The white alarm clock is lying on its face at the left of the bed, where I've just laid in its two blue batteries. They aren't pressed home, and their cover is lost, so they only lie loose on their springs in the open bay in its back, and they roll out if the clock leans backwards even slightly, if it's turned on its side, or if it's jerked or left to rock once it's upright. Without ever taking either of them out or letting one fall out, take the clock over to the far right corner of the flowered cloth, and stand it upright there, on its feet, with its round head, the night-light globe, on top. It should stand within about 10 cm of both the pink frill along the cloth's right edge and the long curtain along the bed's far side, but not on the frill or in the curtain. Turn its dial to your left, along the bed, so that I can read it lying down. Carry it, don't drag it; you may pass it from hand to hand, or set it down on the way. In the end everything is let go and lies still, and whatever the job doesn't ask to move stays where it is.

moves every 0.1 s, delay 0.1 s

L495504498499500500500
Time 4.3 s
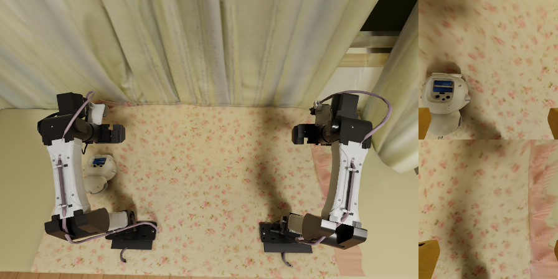C560 R580676350498588547600503499094 L400669358492586550600506506094

L489507495498500500500
L476516489493501500500
L467523484490503500500
L461533481484505500500
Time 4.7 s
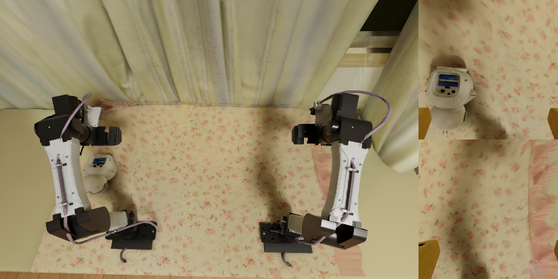C560 R580676350498588547600503499094 L392674354489589544599507509094

L460539480480507500500
L461542480479509500500
L461543480478509500500
L462547479478509501500
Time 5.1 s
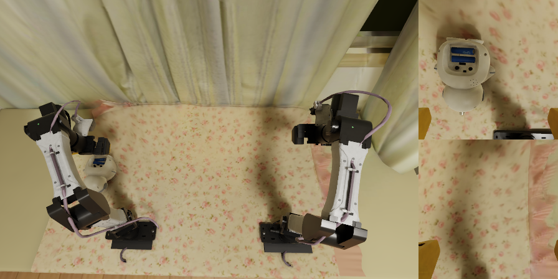C560 R580676350498588547600503499094 L379688348492597521600507504094

L463551479477508502500
L468555482480507502500
L473556485484505502500
L483546487490504502500
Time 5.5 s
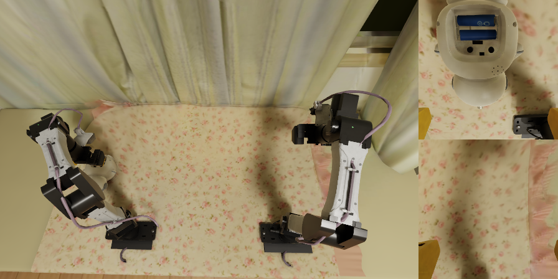C560 R580676350498588547600503499094 L369707342493600500600507496094

L490535490495502501500
L494518494
L496507496
L497502499
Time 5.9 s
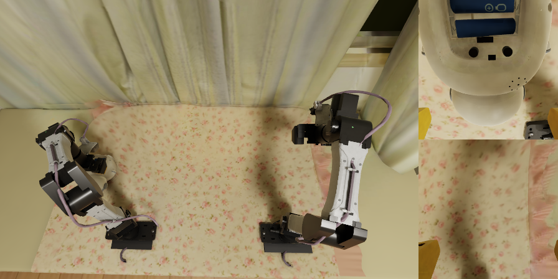C560 R580676350498588547600503499094 L367716340492600495600507494094

L497501499
L497501499
L497501499
L497501499
L497501499
L498501500
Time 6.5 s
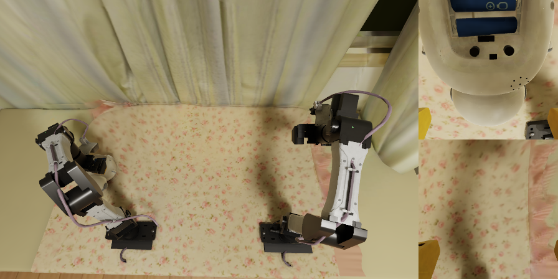C560 R580676350498588547600503499094 L367716340492600496600508494094

hold
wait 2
L499507500
L499513499
L501522497499499500500
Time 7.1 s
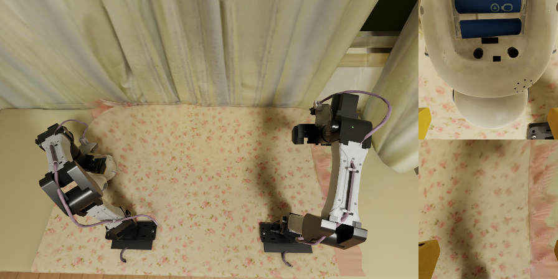C560 R580676350498588547600503499094 L366718340491600497599508494094

L501525496499498501500
L502521496
L502517497
L501514498
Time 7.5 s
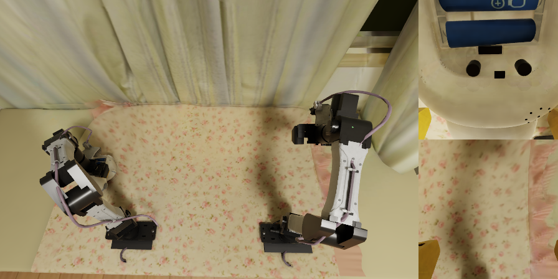C560 R580676350498588547600503499094 L366725339490599496599509494094

L501513498
L501511498
L501509499
L500508499
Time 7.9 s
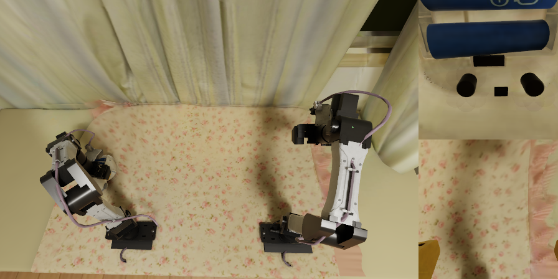C560 R580676350498588547600503499094 L366729339490599496599509494094

L500509499
L500510499
L499509499
L500508499
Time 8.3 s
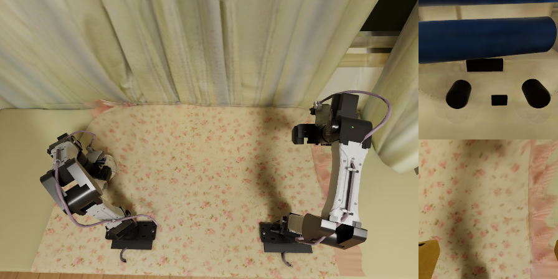C560 R580676350498588547600503499094 L366731338490599496599510494094

L500505500
L500504501
L500504501
L500504501
L500504501
L500504501
L500503501
L500504501
L500505501
L500505501500498499476
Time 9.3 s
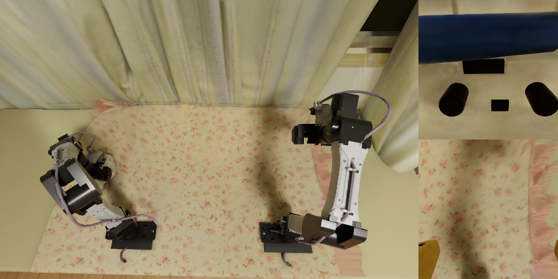C560 R580676350498588547600503499094 L366732338490599495599510494095

L500505501500498499476
L500505501500498499480
L500505501500498499480
L500505502500498499480
L499501502502499500490
L499497503503498501490
L498491504505499503490
L497486505507499504490
L506474507506500504490
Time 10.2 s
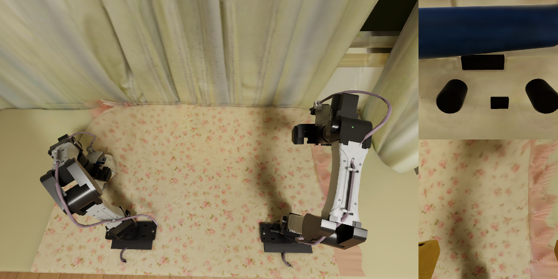C560 R580676350498588547600503499094 L366732338489599496599510495092

L515463509506502504490
L526460513506507504490
L532461521509511505490
L535464525509513505490
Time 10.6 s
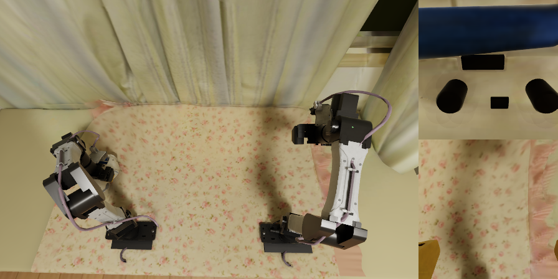C560 R580676350498588547600503499094 L374726338489599496599510488092

L524470519508508504490
L526473518508510503490
L530474519508512503490
L534474520508514503490
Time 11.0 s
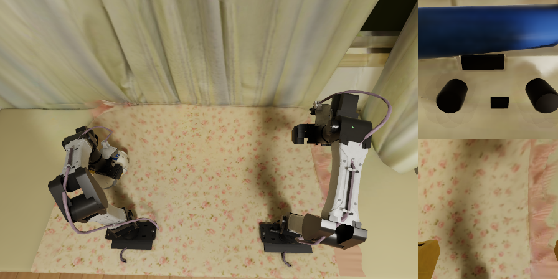C560 R580676350498588547600503499094 L384723342488599497596511474092

L537475519509516502490
L538476519509517502490
L532477516508514502490
L533478515507516501490
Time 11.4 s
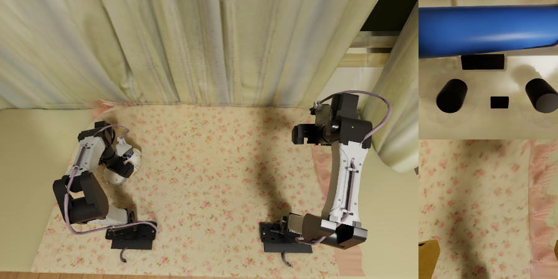C560 R580676350498588547600503499094 L396722346487599501589512456092

L536478516508518501490
L530478516508515501490
L532478517508516500490
L535478518508519500490
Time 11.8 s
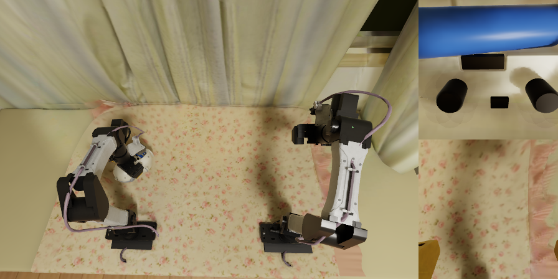C560 R580676350498588547600503499094 L406721348487599504581513442092

L543480520508524500490
L545482519506526499490
L545484518505526499490
L545485519505526499490
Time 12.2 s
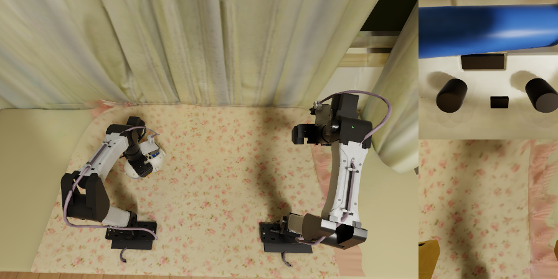C560 R580676350498588547600503499094 L420720352489599508563514423092

L545485518506526499490
L546485519506527499490
L547485520506527498490
L548485521506527498490
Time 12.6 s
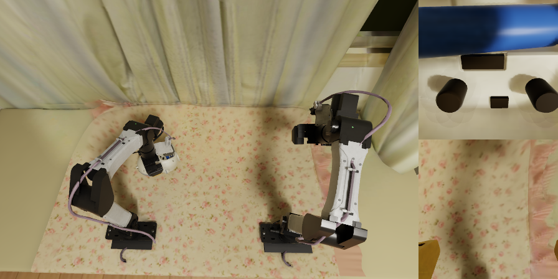C560 R580676350498588547600503499094 L432720354491599510543513411092

L549485520506527498490
L550485519506528498490
L537485516506520497490
L537485515506520497490
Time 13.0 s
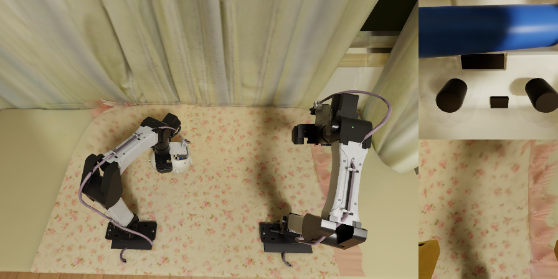C560 R580676350498588547600503499094 L446721358493599512518513402092

L541485516505521497490
L539485514505518497490
L541487513504519497490
L544487513504520496490
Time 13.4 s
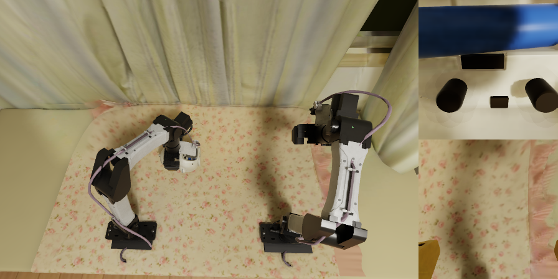C560 R580676350498588547600503499094 L457722362495599514498514401092

L542486512504519496490
L544488511504519496490
L547489512504519496490
L550490512503519496490
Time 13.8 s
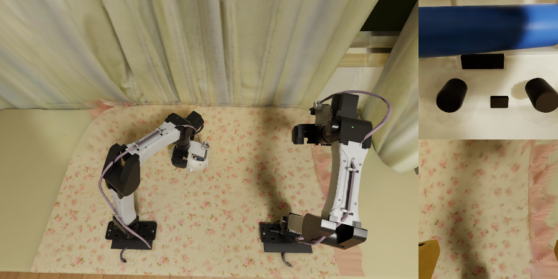C560 R580676350498588547600503499094 L469723365498599515480515403092

L550494510503518497490
L549495510503517497490
L546496508503515496490
L536492506503512496490
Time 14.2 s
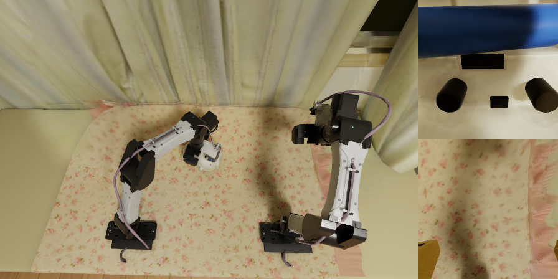C560 R580676350498588547600503499094 L483728369501599515465515408092

L528494504503507496490
L524495504503505496490
L523497503503503496490
L523496504503503495490
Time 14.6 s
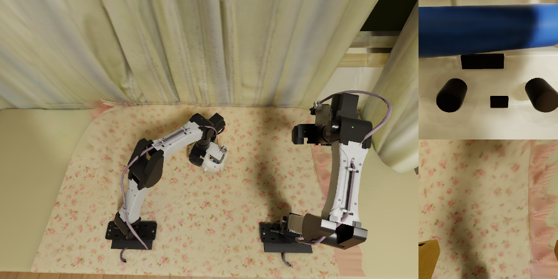C560 R580676350498588547600503499094 L487732369500599514460513409092

L520493503503502496490
L517493502502502496490
L515496501501502497490
L515497500501502497490
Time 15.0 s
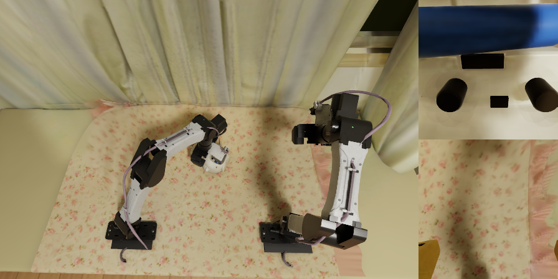C560 R580676350498588547600503499094 L488733369500599515460514409092

L514500500500502497490
L514503499
L513503499499502498490
L513503499
L514503499
L513503499500502497490
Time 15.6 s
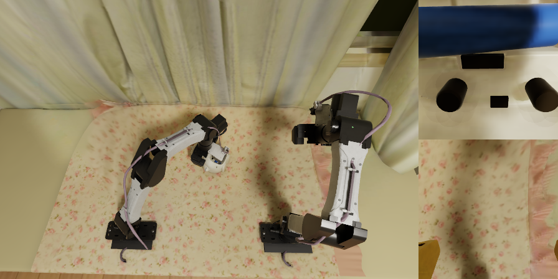C560 R580676350498588547600503499094 L488733369500599514460513409092

L513503499500502497490
L513503499
L513503499
L513503499
L513503499
L513503499
L513503499500501497514
L513502499
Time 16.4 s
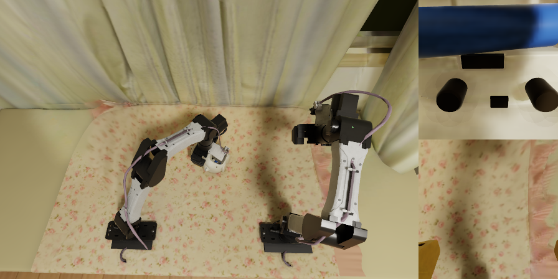C560 R580676350498588547600503499094 L488733369500599514460513410092

L513502499500502497500
L510498497
L511493497500501497500
L511489498501501496500
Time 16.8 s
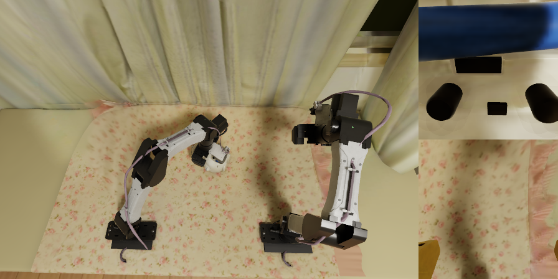C560 R580676350498588547600503499094 L489734370500599515459514410094

L512479498503501494500
L513470499505502493500
L509453499505502493500
L506437498505502493500
R493502500500499499500 L494419497506497491500
R487503499500498498500 L482411496507492489500
R472507498500496495500 L467413493508481486500
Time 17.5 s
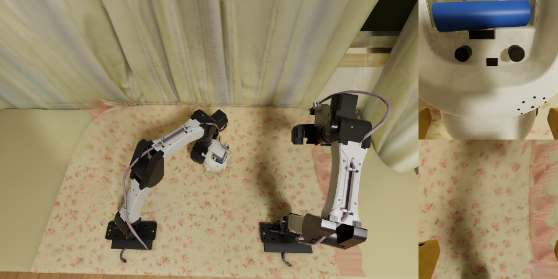C560 R578678350497589545600503501094 L487720368502599516460515410094

R461506497502495493500 L455419495509470484500
R451508495503493489500 L445431491507462484500
R449510495504493486500 L442445486505457484500
R450512496504493484500 L444457484503455484500
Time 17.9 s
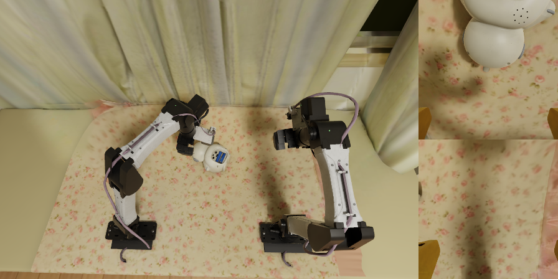C560 R561682349498590544598493518094 L471697370509595528495529404094

R454512497504494483500 L445462483503454483500
R457511500505494482500 L447464484504454483500
R458513503505493481500 L448465485505454482500
R459514504505493481500 L448467486506453482500
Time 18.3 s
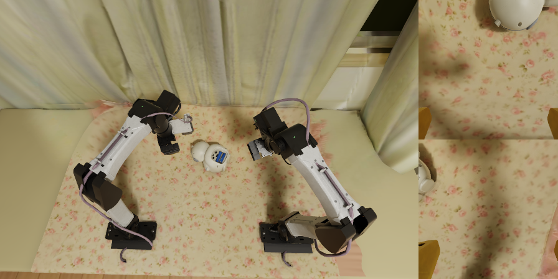C560 R544688347507589545591476534094 L451688367508593537542530415094

R459513504506492482500 L447470485506453482500
R459512504506491482500 L446472484506454482500
R457510505506489483500 L445472484506454482500
R455508506507488484500 L442472484506455482500
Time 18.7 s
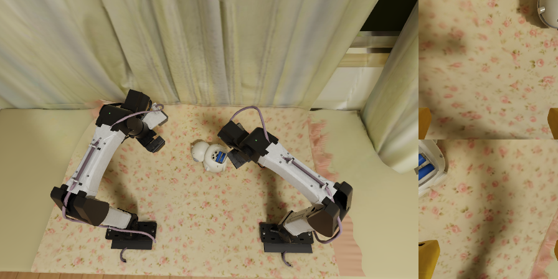C560 R530695347519587546578458547094 L431680365502589546581525448094

R453505507507487485500 L439473482505455482500
R450506507507487485500 L441476480504461484500
R447508508507486485500 L445477480504466486500
R445513508506485485500 L459477484505476489500
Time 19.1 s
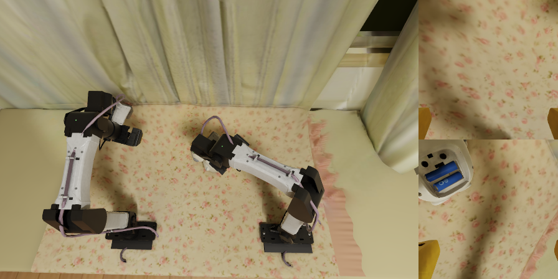C560 R515701348526582551560445557094 L407675361492588546599513491094

R443516508506485485500 L471476487506484492500
R444521510505486486500 L488479490506493494500
R445525511505487487500 L498483492505497496500
R454530513504490491500 L504486493504500498500
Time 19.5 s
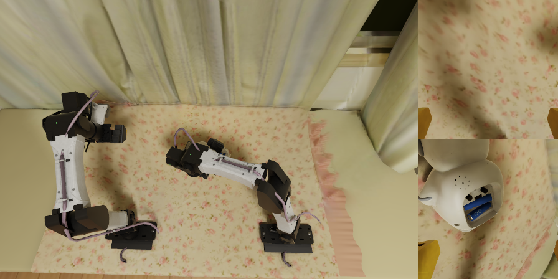C560 R498711350531577556541436565094 L399672359491588547600508505094

R461533515504493495500 L504486493504500499500
R475527515504496498500 L503487493504500499500
R485520514504497499500 L503486493504500499500
R492507510504498500500 L503486492504500499500
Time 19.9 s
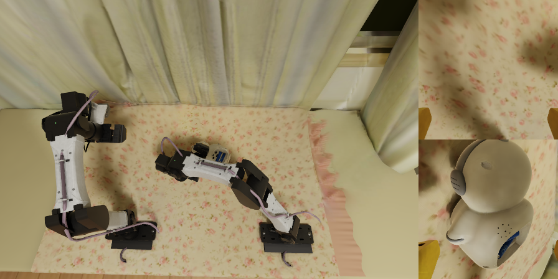C560 R489723354530575558535434566094 L399672360491588547600507505094

R497501507503499499500 L503487492504500499500
R500500504502499498500 L503487493504500499500
R500500503502499498500 L502487492504499500500
R500501504502500498500 L502487492504499500500
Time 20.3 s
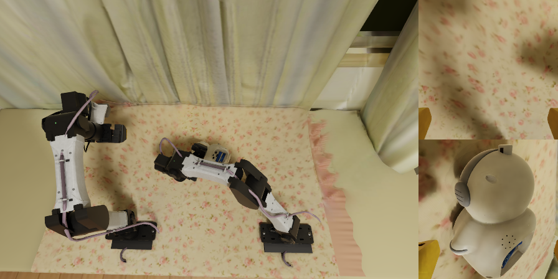C560 R489724355529575559535434566094 L399672360492588547600507505094

R500501503502500498500 L502487492504499500500
R499500504503500498500 L502487492504499500500
R499500504503500498500 L502487492504499500500
R499500504 L502487492504499500500
R499500503 L502488493503499500500
R499499503 L501491496
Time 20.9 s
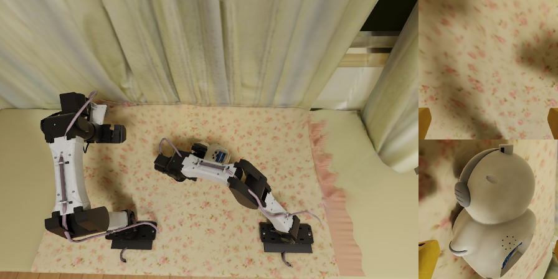C560 R489724355530574560534433566094 L400670358491587549600507505094

R499499503 L500496499
R499498503
R499498503
R499498502
R499498502
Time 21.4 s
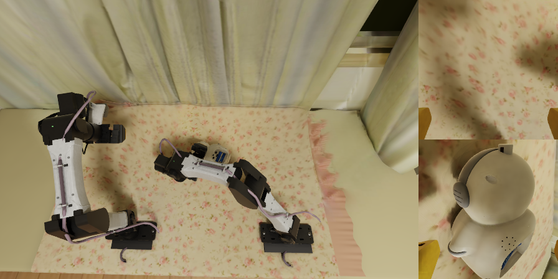C560 R489724355531574560534433566094 L400669358491586550600507506094

R499498502
R499498503
R499498503
R499498502
R498499502
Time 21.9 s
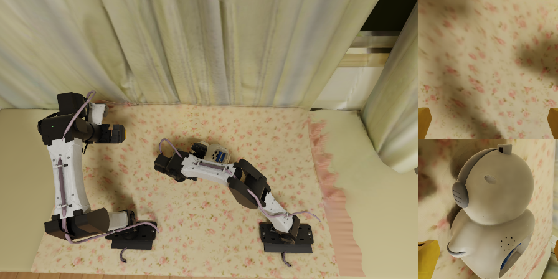C560 R489724356531573561534432565094 L400669358491586550600507506094

R498499502
R499499502
R498498502
R499498502
R499502505
R500505509501499500500
R502512516501498499500
R508519521500497496500
R513523522500497494500
R514522520499497494500
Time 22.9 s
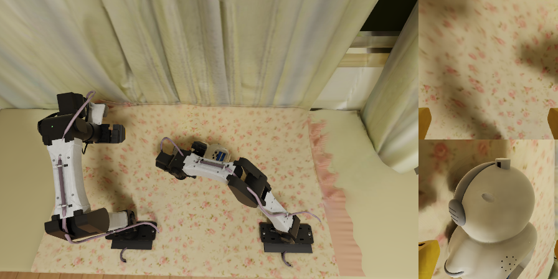C560 R488727360528573562535432564094 L400669358491586550600507506094

R512518515499498494500
R510515512499498495500
R508514510499499496500
R508513509499499496500
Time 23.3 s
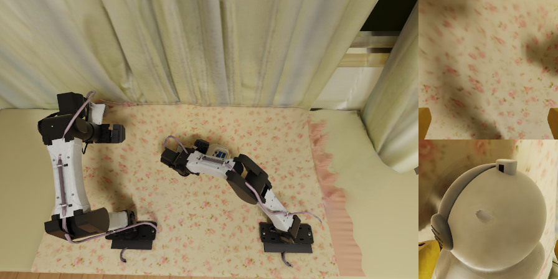C560 R491732366528573563533431565094 L400669358491586550600507506094

R508512508499499497500
R508510507
R507510506
R507509506
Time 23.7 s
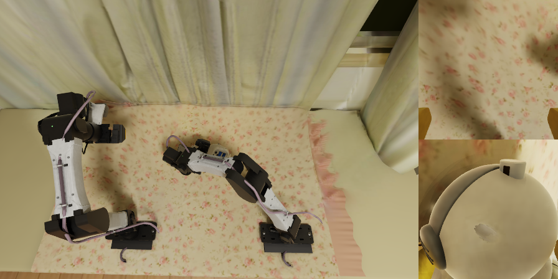C560 R492735368529573563532431565094 L400669358491586550600507506094

R507510507
R507509505
R506508503
R505507502
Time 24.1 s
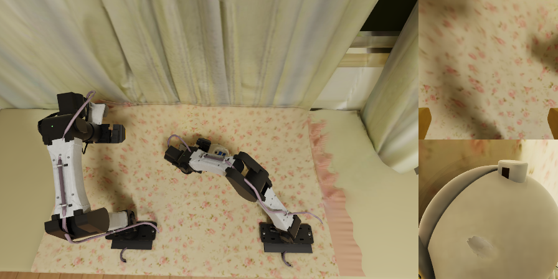C560 R492736369529572563531431565094 L400669358491586550600507506094

R504506502
R504506502
R504506501
R504506501
R504505502
R504505501
R504505501
R504505502
R504505502
R504505502
R504505501
R504505501
R504505501
R504505501
R504505502
R504505501
R503505501
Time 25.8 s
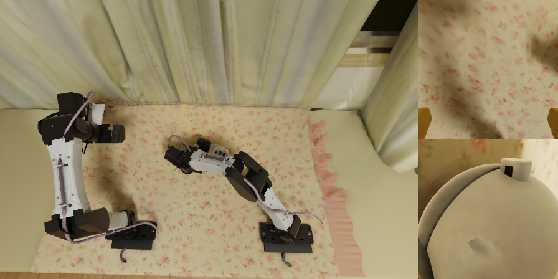C560 R493736369529572563531431566094 L400669358491586550600506506094

R503505501
R503504501
R503504501
R502504501
R502504501
R503504501
R502503501
R502503501
R502503501500500499476
R502503501500500499476
R503503501499500499482
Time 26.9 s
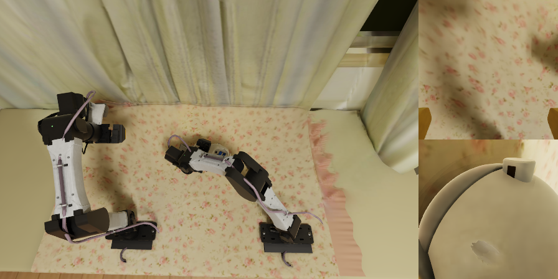C560 R493736369529572563531431565089 L400669358491586550600506506094

R503503501499500499482
R503503501499500499482
R502498501500500500490
R501492502501501501490
R500482502502501504490
R499473503504500506490
R503457505504500508490
R508442506505499509490
R521429513508498513490
R533422518511496516490
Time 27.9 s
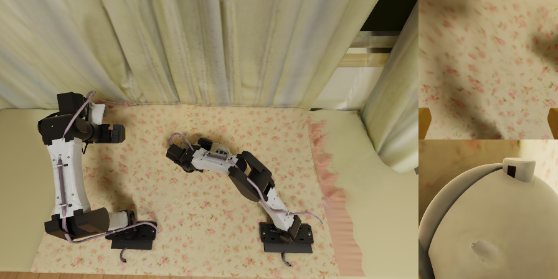C560 R495731370524574562535433566089 L400669358491586550600506506094

R528437515509496512490
R530450513508495509490
R528462512507494509490
R531465510506493510490
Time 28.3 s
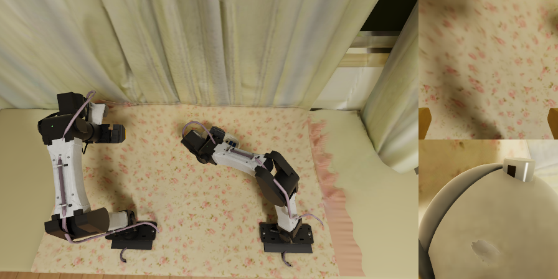C560 R504721376513572568543434562089 L400669358491586550600506506094

R536460514508493513490
R536458515509493515490
R533461512508492514490
R532466512508491515490
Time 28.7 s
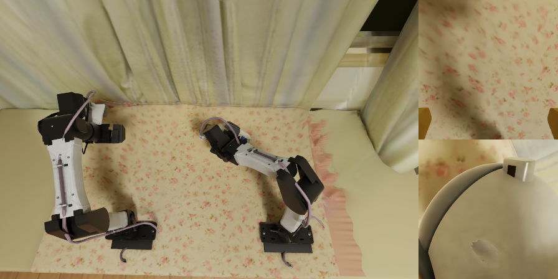C560 R517716381502570572550437559089 L400669358491586550600506506094

R531469512508490517490
R526470510508490516490
R524469510508489517490
R522468511510487519490
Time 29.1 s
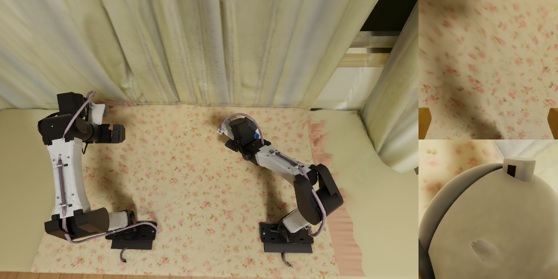C560 R530715386490566574557443559089 L400669358491586550600506506094

R519469509509488517490
R519469509510488518490
R518468510510486519490
R515467509510487518490
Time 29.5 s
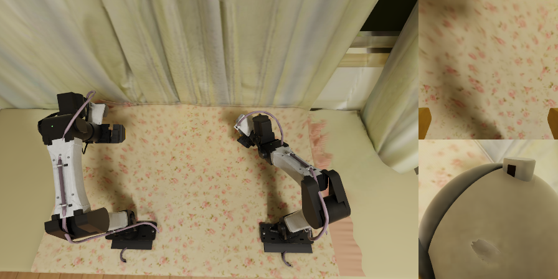C560 R541714391477561576565451558089 L400669358491586550600506506094

R516466508511487518490
R515465509512486520490
R513467508511486518490
R515472509509486518490
